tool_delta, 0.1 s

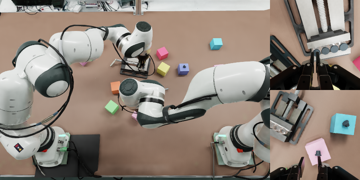R -3 904 235, 8 100 3, 57 -2 -82, 30. L 37 943 533, 1 100 0, 43 0 90, 7. Camera 1035, -1 93 36, 100 1 0

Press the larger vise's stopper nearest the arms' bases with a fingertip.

R491515513498498505501 L496505505500502498499
